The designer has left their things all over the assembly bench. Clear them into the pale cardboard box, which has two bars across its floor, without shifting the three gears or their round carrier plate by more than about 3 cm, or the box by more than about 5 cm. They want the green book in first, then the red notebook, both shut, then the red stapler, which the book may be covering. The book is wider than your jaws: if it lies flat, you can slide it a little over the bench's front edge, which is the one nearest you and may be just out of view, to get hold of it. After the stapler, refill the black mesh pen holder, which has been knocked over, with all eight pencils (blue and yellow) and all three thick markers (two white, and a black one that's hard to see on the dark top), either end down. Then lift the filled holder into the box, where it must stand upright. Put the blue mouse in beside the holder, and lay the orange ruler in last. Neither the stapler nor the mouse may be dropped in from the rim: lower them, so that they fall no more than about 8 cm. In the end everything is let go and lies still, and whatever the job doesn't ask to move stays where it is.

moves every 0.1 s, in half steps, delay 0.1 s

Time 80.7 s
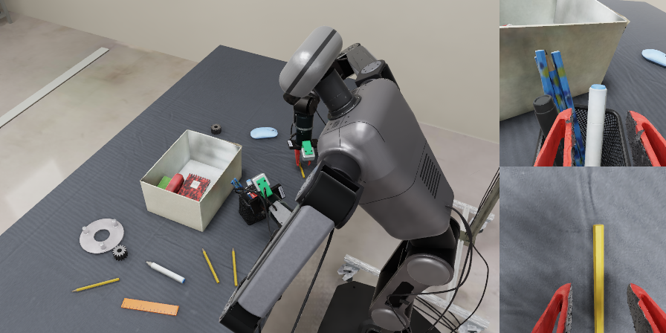C543 R548771540502598481401500487035 L503740480461533586585478547028

R506542479 L499458459481514495500
R498516488498496502464 L493480483490506500500
R491510492498498502464 L496484497
R497510493498498500478 L498494500
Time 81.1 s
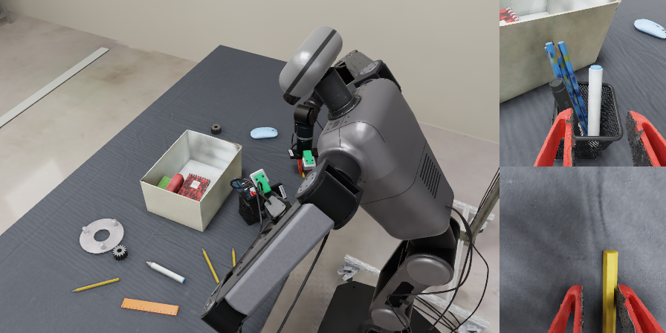C543 R549778537504598480401501486014 L504734473470545584588480543028

R491504490497498504494
R493504493498500502494
R493504493498500502494 L502496500
R493504493
R493504493
R493504493
R493504493
R493504493
R493504493
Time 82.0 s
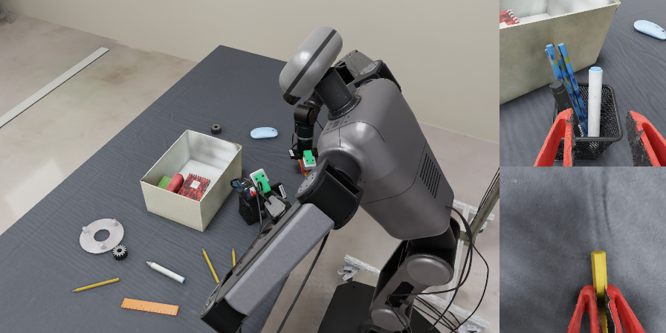C543 R550778538504598480401501486007 L504734473470545584588480542028

R493504493
R493504493
R493480493 L496502497495512505515
R493456493 L493506493488524512515
R477418478488514512494 L473510481477542529508
R459394465480530521494 L463512476469558539500
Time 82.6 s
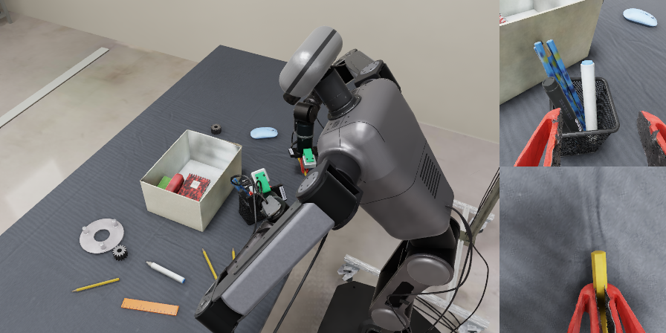C543 R548773535502597478401500488006 L506735472480548585595486529042

R441390450466546531494 L442512468466562547500
R426394435457558538494 L436510469468562547500
R414404429453560537494 L430510468468562545500
R410412422449556538494 L429512466468564543500
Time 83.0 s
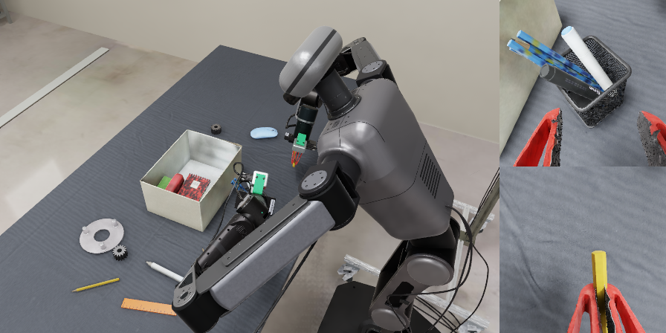C543 R535753525471587460406482529006 L501739466505566575596517479042

R405420415445554538494 L421512463471564542500
R407426403441550535494 L418514458471564540500
R408424396441548537494 L405520448471566538500
R410422394441548539494 L397526438469568538500
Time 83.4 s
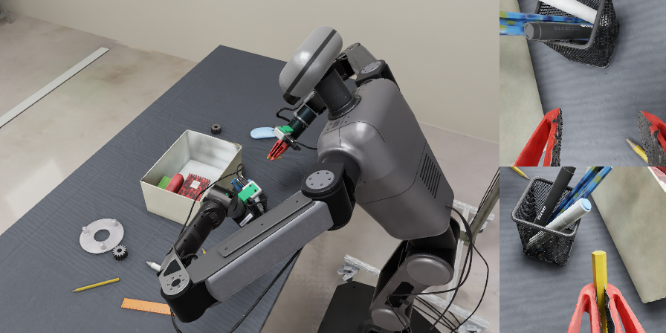C543 R513737512430557456437479575006 L489743457518583553563532429042

R418420393441546539494 L384532428470566536500
R422420394441544537494 L379534423470568534500
R438436409452536531494 L379540421471568530500
R452454421462528524494 L383542422471568530500
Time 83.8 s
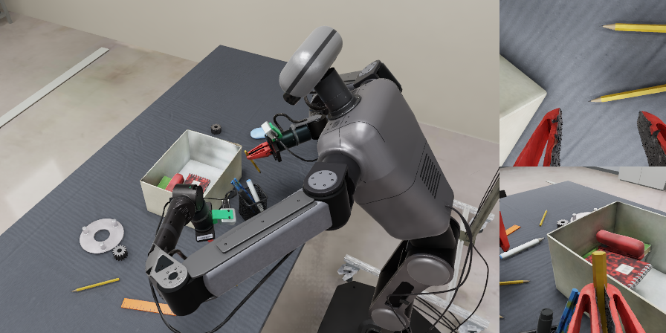C543 R496722497406520473472500596006 L467750441515596525508524403042

R481498446475516514494 L396542428473562526500
R502536464487506508494 L411540437476556522500
R517568483 L441534454484540513500
R522576487 L462526469488524508500
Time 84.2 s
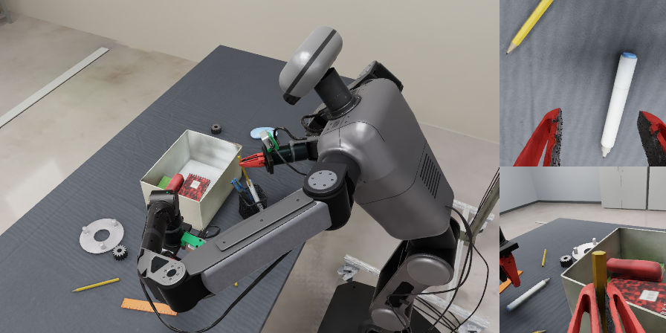C543 R493722488402506482483513598006 L447757428503600504461505408042

R525580494 L483516483493510503500
R525580494 L495508493
R521566495 L502506498
R517550495 L502504500
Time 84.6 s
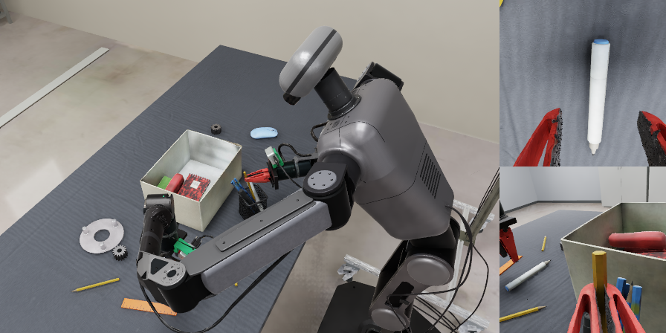C543 R497737487402506482483514598006 L443759425500600500454501411042

R509524497502498500514 L500504498
R502508498502498498513 L500504498
R500498498500498500509 L500504498
R500496498
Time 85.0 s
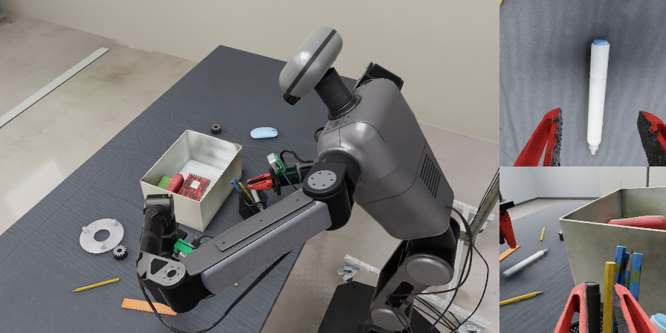C543 R499742487402507482483513598017 L443759425500600500454500411042

hold
R500498498
R501498496
hold
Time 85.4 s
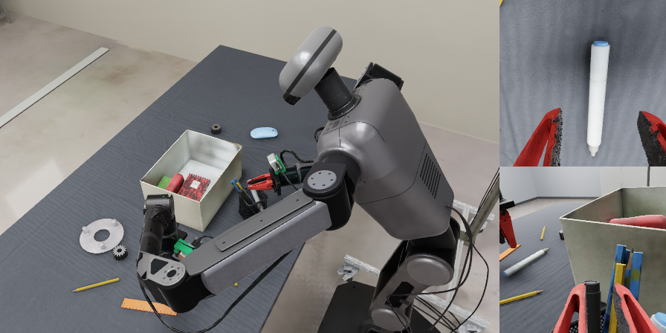C543 R499742487402507482483513598018 L444760425501600500454500411042

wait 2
R522492504 L505526497
R543486507 L507552493
R584480534512484486500 L512580492500502498500
R612478559523470473500 L513596494
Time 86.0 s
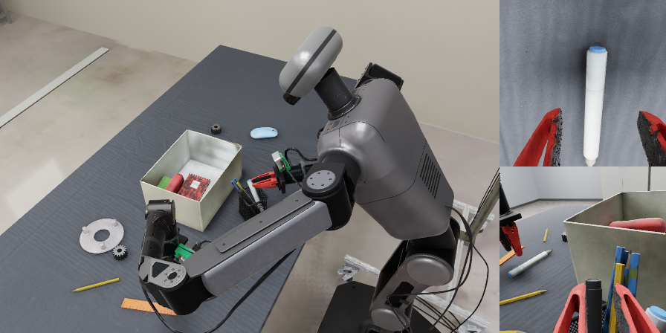C543 R502740487402506481482513598018 L444764424500600499454499411042

R614478582527466470540 L513576496
R600484583532466469540 L512548500
R566486566524476478540 L506520503500500500460
R541488547516486487539 L501506504502500500460
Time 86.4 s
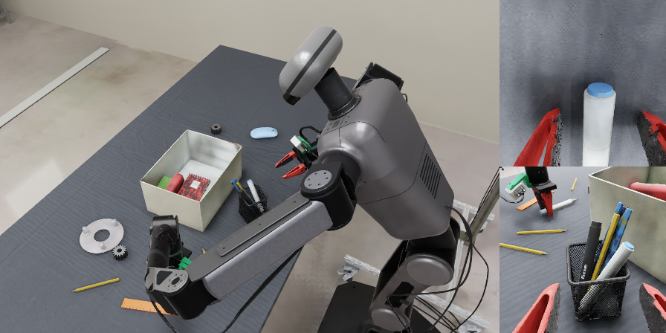C543 R525736498414532460458503591057 L445778422501600499453500412035

R519496521509492495527 L501502504502500500473
R507496509502498500511 L500500502502500500486
L500500502502500500486
L502500502502500500486
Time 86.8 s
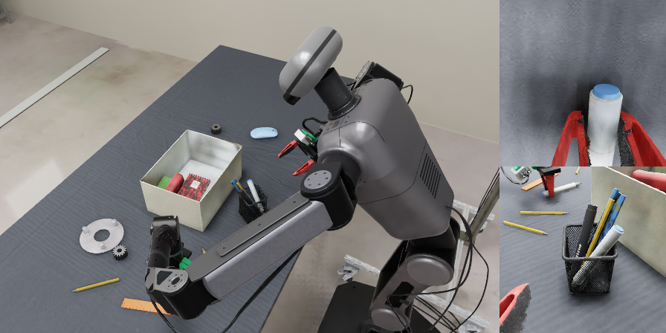C543 R529735502418537457454500589089 L445778422501600499453499412016

hold
hold
L500478502
L500456502
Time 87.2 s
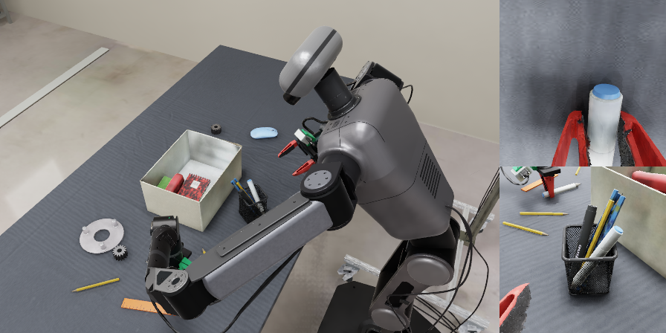C543 R529735503418537457454500589089 L445778423501600500453500412016

L510428516507486497490
L515410529511472496490
L539408559522452491490
L555414582532434489490
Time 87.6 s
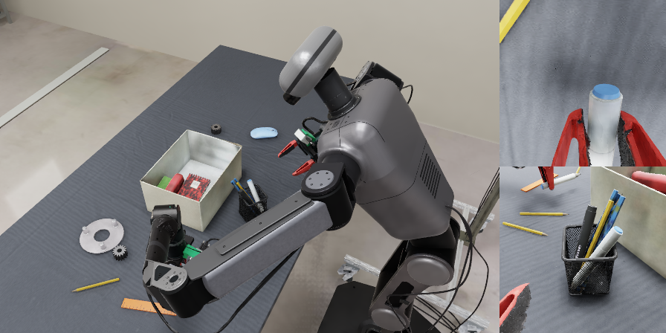C543 R529735503417537457454500589089 L449768427504600505462506408016

L567418594537430486490
L570420591537430484490
L568424588535430482490
L567428584536432478490
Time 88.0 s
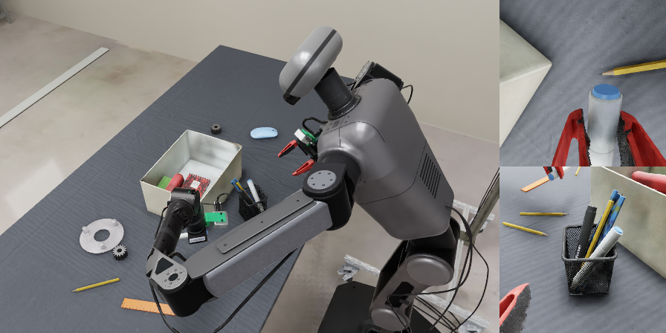C543 R529735503417537457454500589089 L464751447505594534525532409016

L564432578537436472490
L563436573538440466490
L558440568537440462490
L560442567537442460490
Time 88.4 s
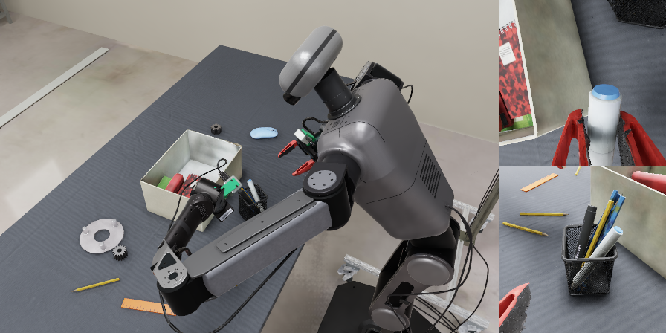C543 R529735503417537457454500589089 L475738463501580560574540446016

L560446565539446458490
L563450563540448456490
L563452559540448456490
L565454559540448456490
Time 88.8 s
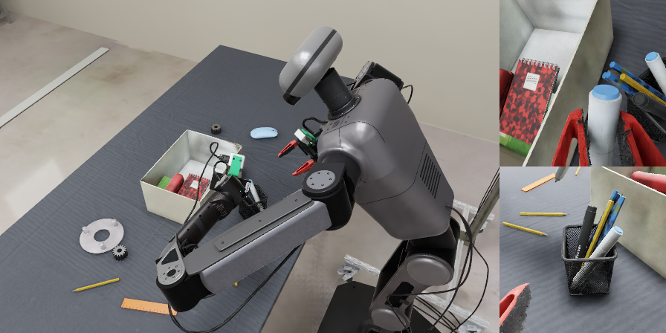C543 R529735503417537457454500589089 L484727476491561579598520496016

L553460559547448461490
L543466560552448468490
L531490548549452476490
L524508540546460481490
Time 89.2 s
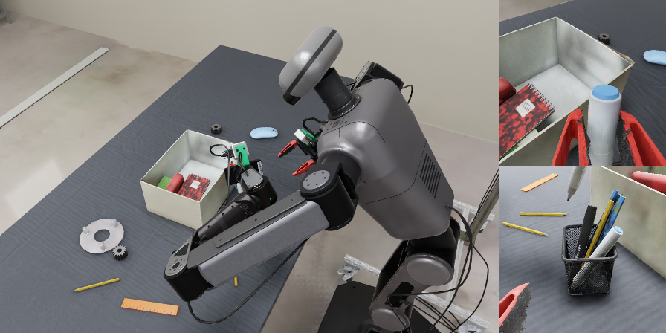C543 R529735503417537457454500589089 L488718486467535588592493538016

L525544522529474486490
L529574507512488492490
L531586497501496494490
L526588490497498495490
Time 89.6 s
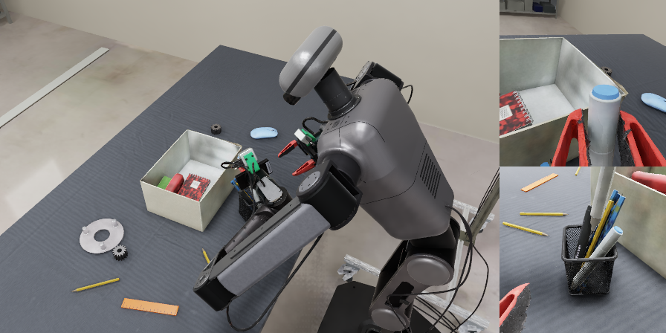C543 R529735503417537457454500589089 L491722491455519587585479549016

L524586490
L520588487496496497490
L518572489
L516558490
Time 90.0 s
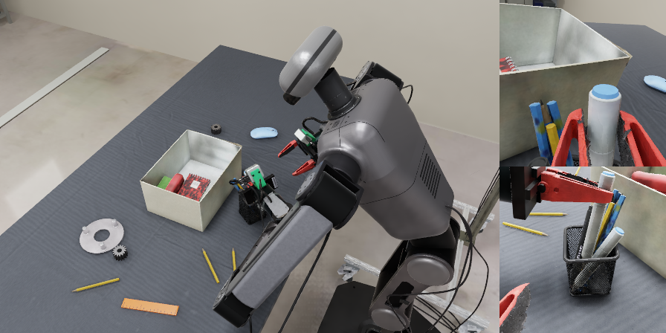C543 R529735503417537457454500589089 L497739490454520587584478549016

L507530493496500497514
L499514496498500500514
L494502497500498500511
L494502497
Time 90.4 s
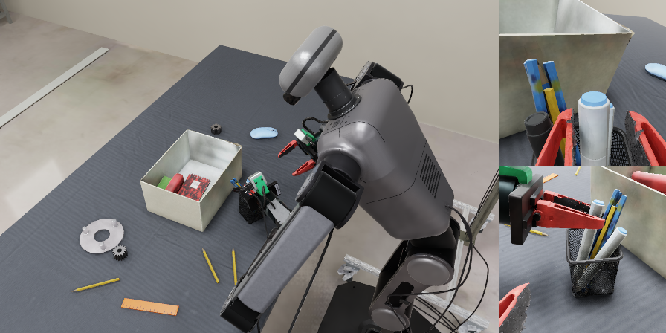C543 R529735503417537457454500589089 L499744489455521587584478549027

L494500499
L496500499
L496500499
hold
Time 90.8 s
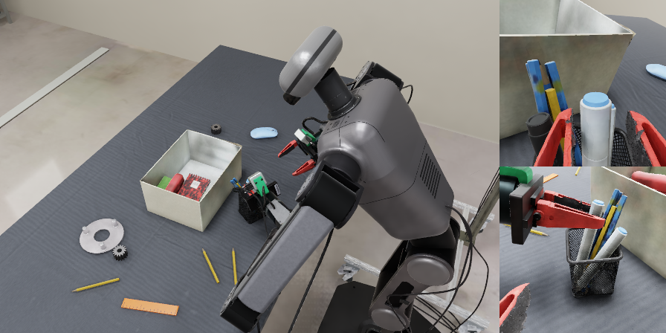C543 R529735503417537457454500589089 L499744489455521587584478549028

hold
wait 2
L507492483
L518484464
L507484444489506504500
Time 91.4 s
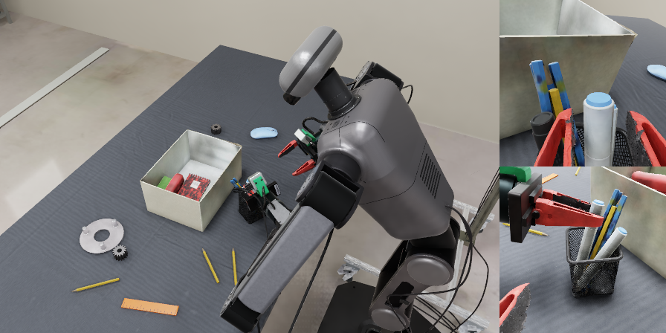C543 R529735503417537457454500589089 L499743488454521586584478550028

L493492434479512507500
L444504420458526519508
L407512412442536529508
L366510403435538536505
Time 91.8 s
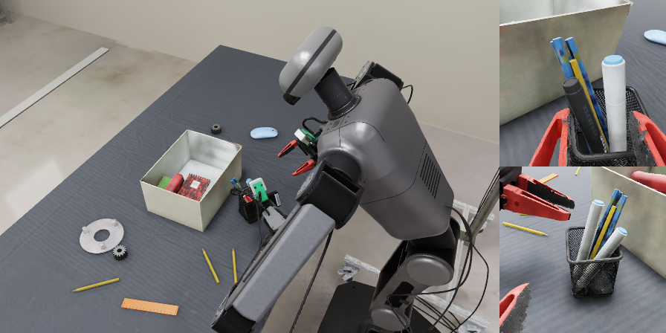C543 R529735503417537457454500589089 L497744476466537586592492539033

L354506403435538538500
L342504411439536537500
L339506419444534533500
L341504429446534530500
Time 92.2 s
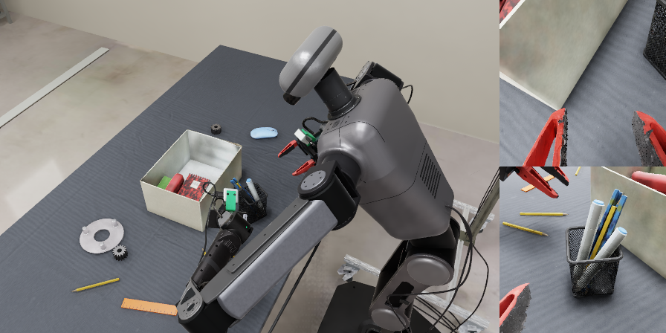C543 R529735503417537457454500589089 L475750457481569570597523503036

L346506438449536528500
L349508445449538526500
L355512447449540524500
L362510453450544520500
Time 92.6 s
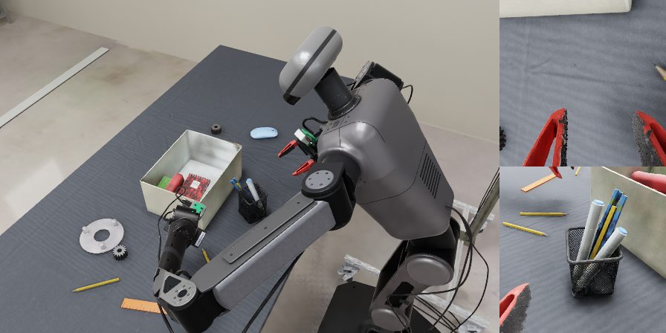C543 R529735503417537457454500589089 L447755442484589543586534462036

L364512453448548520500
L365512457448552518500
L369512460449556516500
L382510466453552513500
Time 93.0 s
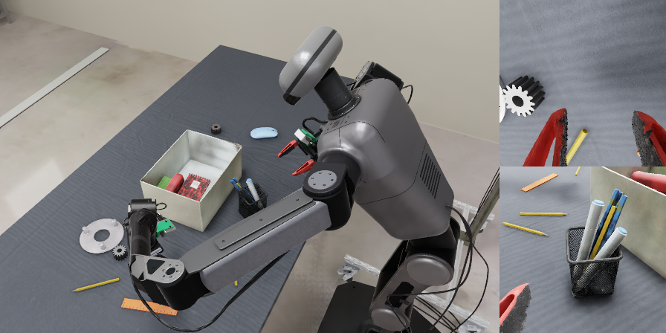C543 R529735503417537457454500589089 L419759429482598513560521422036

L395510470458546509500
L425508486472532508500
L454506496483520505500
L481502503491510503500
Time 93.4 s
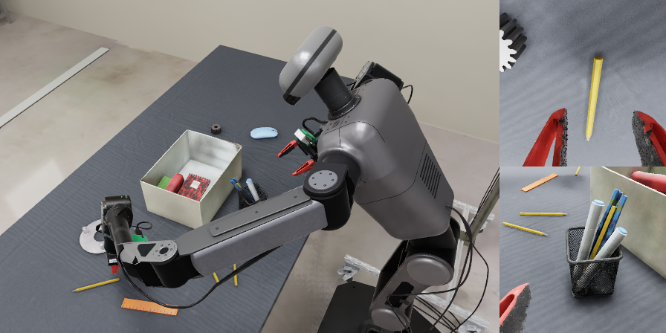C543 R529735503417537457454500589089 L401761422477597493534502406036

L493500505
L499500504
hold
hold
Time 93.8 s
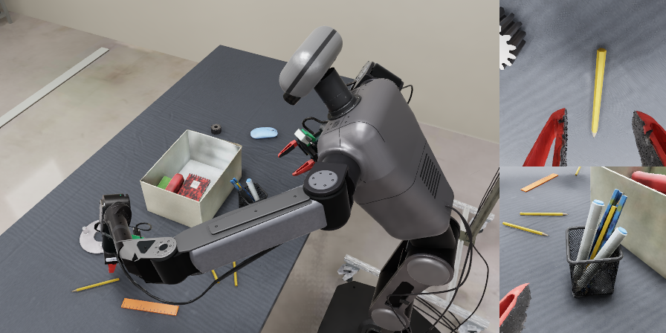C543 R529735503417537457454500589089 L399761422476597492532500405036

L494528497
L491554494
L491584492
L493602493501502496500
L496580497
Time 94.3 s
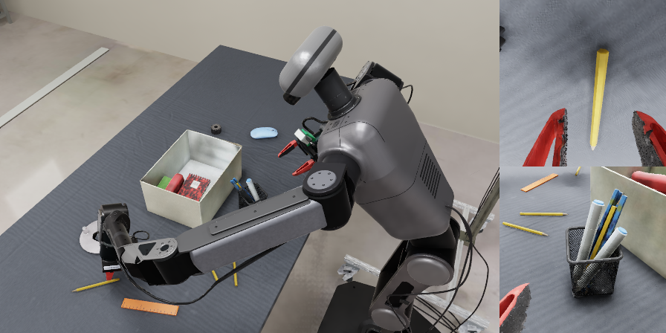C543 R529735503417537457454500589089 L396768420475596491532500405036

L502554502
L501526506502500498465
L501510506502500500465
L506508501500502498479
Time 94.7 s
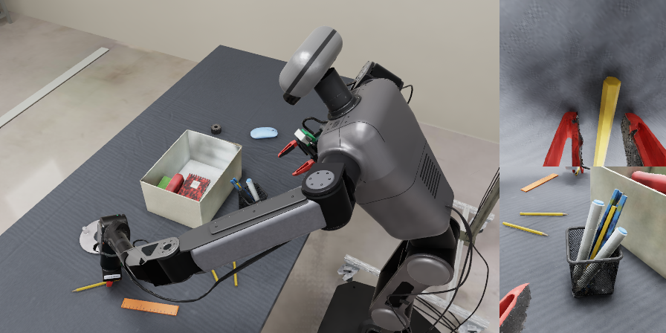C543 R529735503417537457454500589089 L395779420476597492532500405022

L508508499500502498495
L506508499500500498495
L506508499500500498495
L506508499
L506508499
L506508499
L506506499
L506506499
L506506499
L504506499
L504506499
L504482499
L506458499
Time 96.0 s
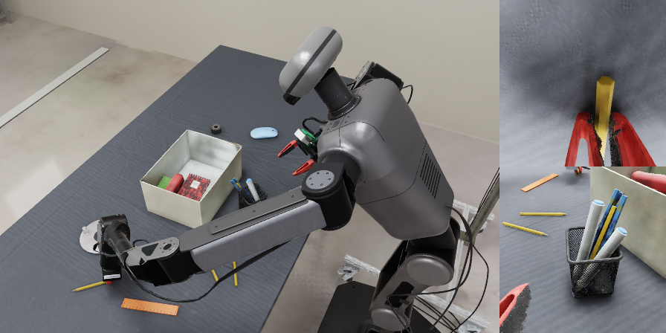C543 R529735503417537457454500589089 L395779420476597492531500405007

L523432508506492499495
L526408516514484502495
L554402527528470501495
L586410532541456497495
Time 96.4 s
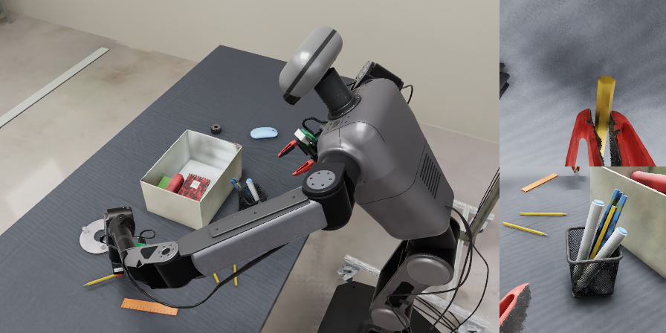C543 R529735503417537457454500589089 L403773423481598495537502407006

L608418534545454495495
L610422530545452495495
L612422533545452495495
L612422535545454495495
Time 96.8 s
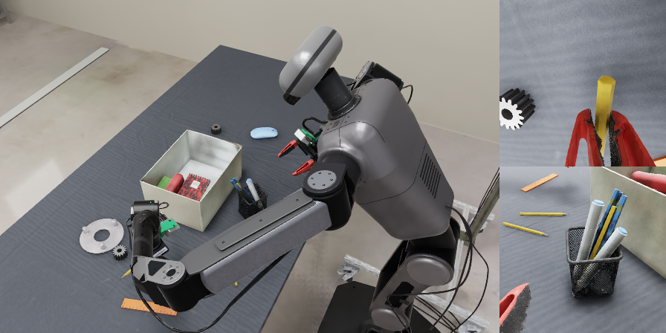C543 R529735503417537457454500589089 L430759433486597521571525435006

L613424541546454489495
L614428545547454485495
L612430555550458478495
L615430564553460472495
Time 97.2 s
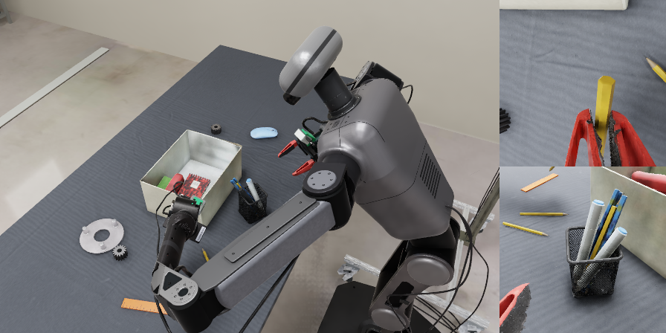C543 R529735503417537457454500589089 L454746443485587547592529475006

L610432569555460464495
L613432576559464459495
L610436581560466455495
L612438581560470453495
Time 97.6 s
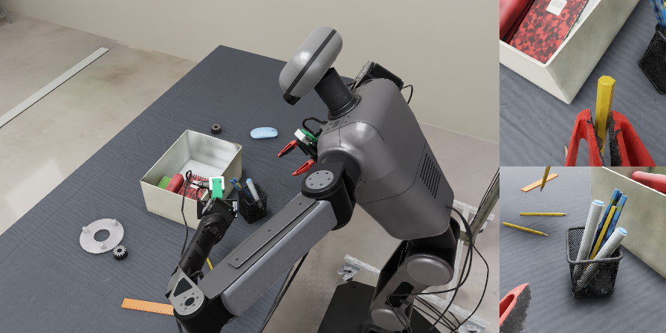C543 R529735503417537457454500589089 L476734457487566574599502515006

L599442585558476469495
L588444583551478486495
L558458579539480510495
L540466576529484531495
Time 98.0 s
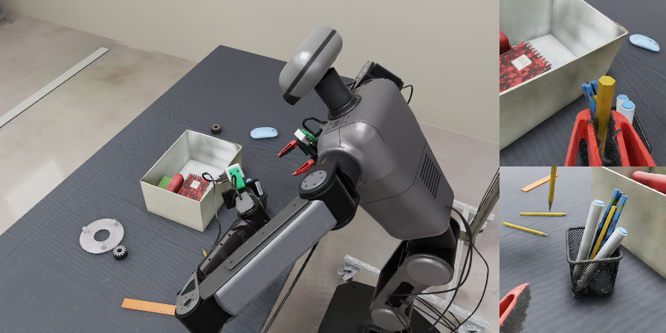C543 R529735503417537457454500589089 L489725470479542588592478532007

L530504554518492523495
L531538535511500506495
L512568516
L507574509
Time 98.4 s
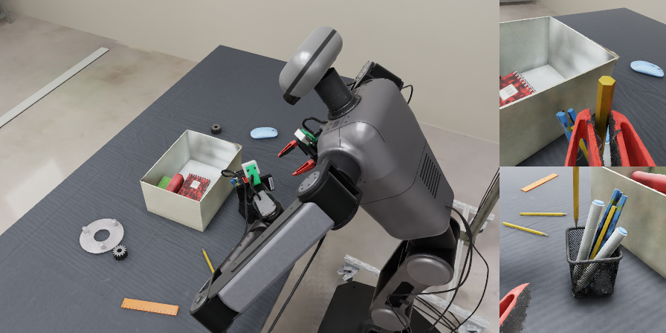C543 R529735503417537457454500589089 L495727480468526591592487536007

L507574507
L505574505
L503558507
L501542506
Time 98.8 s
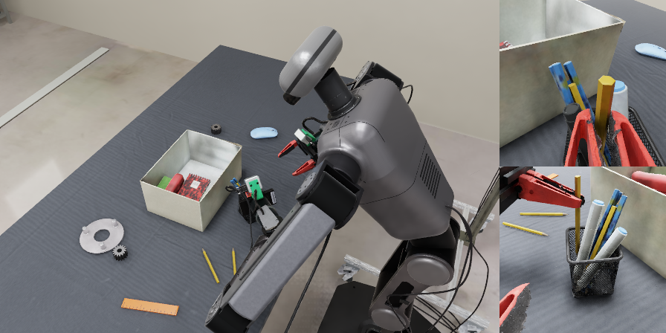C543 R529735503417537457454500589089 L497743481468527591592487537007

L497514508503500505514
L495498507503500505514
L493488507503500505510
L491486507
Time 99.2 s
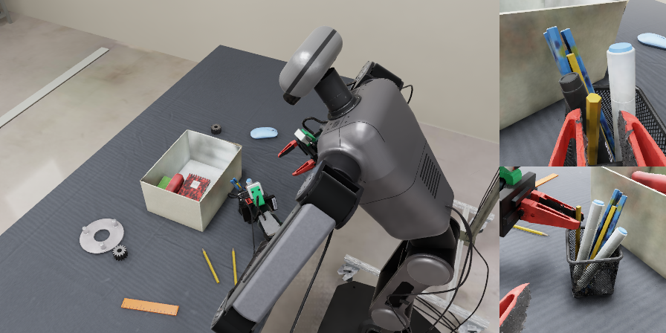C543 R529735503417537457454500589089 L498748481468527591592487537018

L489486506
L489486506
L491488505
L495492503
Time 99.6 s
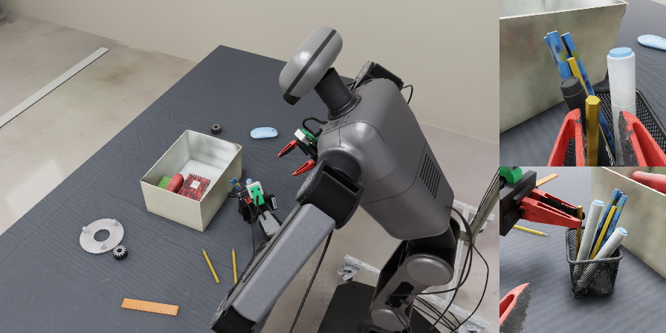C543 R529735503417537457454500589089 L498747481467526591592487537019

L498496502
hold
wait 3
L508490479
L515478460
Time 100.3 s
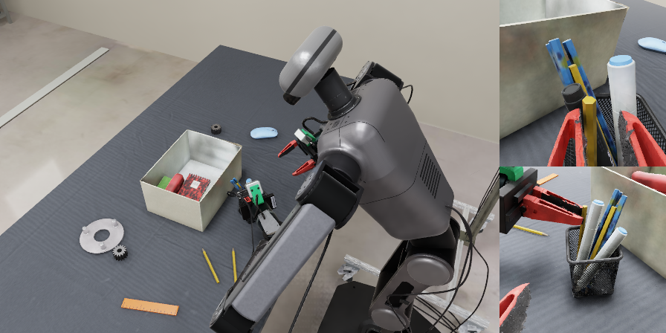C543 R529735503417537457454500589089 L497746481467525591592488537019

L512486413476506496500
L508500376453510492500
L478522352434514493518
L454542350424520495518
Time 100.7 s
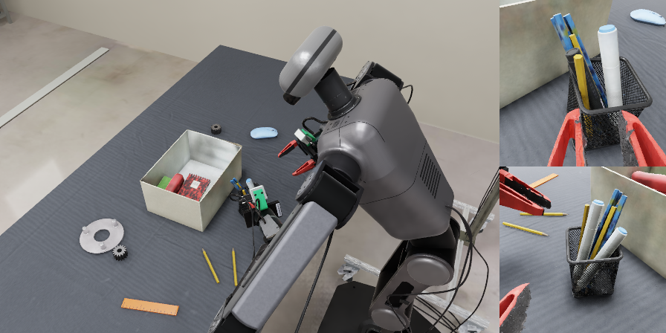C543 R529735503417537457454500589089 L502745465477544587594489531023

L434548349419520499509
L429542354421520499500
L432536371431516499500
L436534386437512500500
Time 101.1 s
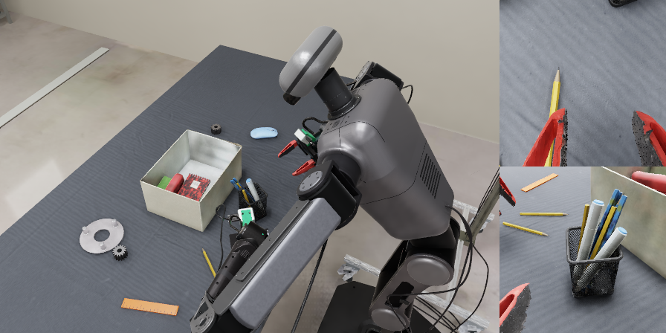C543 R529735503417537457454500589089 L497755439493582557598496517036

L455524419455508501500
L472512451474506500500
L486506475488504500500
L491502490
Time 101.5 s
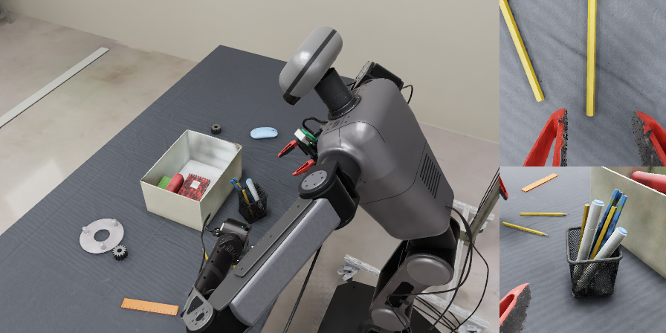C543 R529735503417537457454500589089 L489761422498596528600499510036

L497500495
L499502496
L499502496
L499502496
L499502496
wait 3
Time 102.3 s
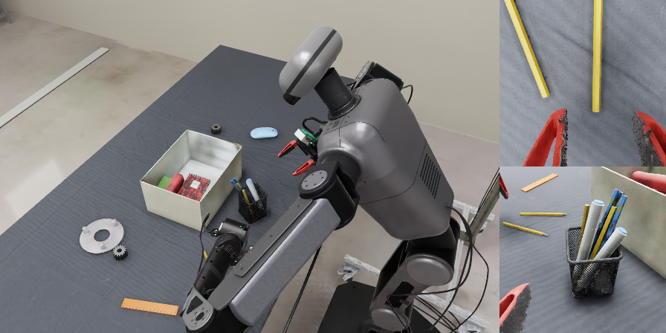C543 R529735503417537457454500589089 L488761422497596527600500510036

L500526502498498498500
L501554506
L506582515
L513596520
L515574519
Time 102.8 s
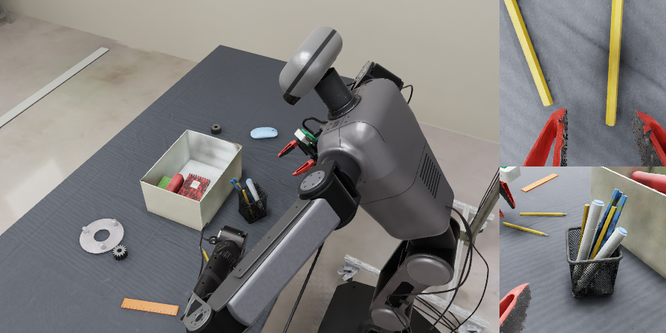C543 R529735503417537457454500589089 L486772422496597525599501512036

L518546515
L512520512502500498465
L507510509502500498465
L510510504501500496479
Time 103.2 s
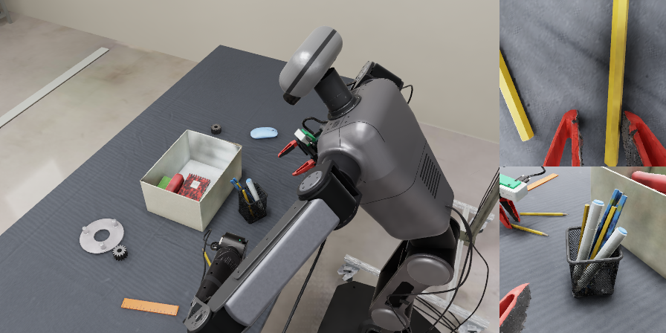C543 R529735503417537457454500589089 L486778424496597526599501511014

L514510500499500496494
L512510500499498496494
L514510502499500496495
L514510502
L514510502
L514510502
L514510502
L514510502
L514510502
L514510502
L514510502
L514484502
L514460502
